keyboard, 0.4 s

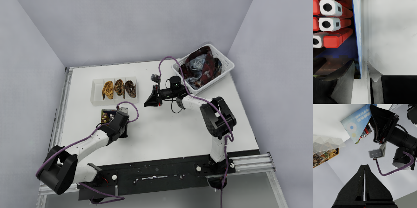R -70 829 462, -99 12 -11, 3 -53 -85, 0. L -207 960 350, 2 85 53, 100 1 -4, 20. Camera 987, -1 87 48, 100 2 0

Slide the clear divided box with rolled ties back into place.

L> d3 r51 s3 x1
